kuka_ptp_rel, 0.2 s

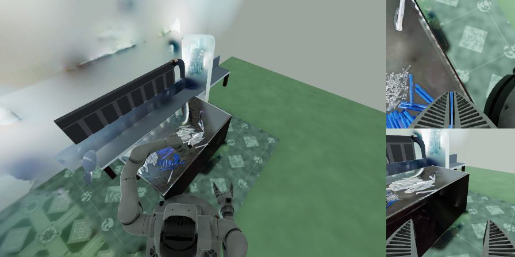R joints -128 6 8 -163 2 -17 9, 337 -257 165, 93 1 -38, 1 -100 1, 119. L joints -44 21 109 -76 -79 59 -19, 567 28 52, 10 -19 -98, -89 -46 0, 5. Camera -119 -40 1316, 64 2 -76, 6 -100 2

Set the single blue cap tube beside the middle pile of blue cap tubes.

L: PTP_REL {A1 3.92, A2 -0.52, A3 -6.52, A4 3.03, A5 -7.27, A6 5.24, A7 11.61}
L: GRIP(0.0)
